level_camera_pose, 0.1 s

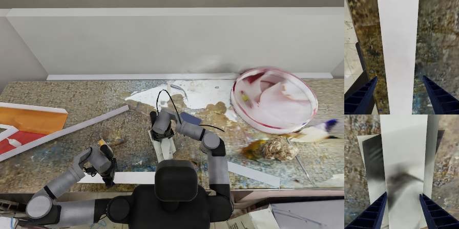R -51 1109 532, -6 98 16, 96 1 28, 60. L -328 1119 304, 0 100 0, 0 0 100, 88. Camera 1160, 0 84 55, 100 0 0
R487777383494598516596501528060 L418780326500600500500500600088

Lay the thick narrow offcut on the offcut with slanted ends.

R487778383495599517596500529084 L418780326500600500500500600089
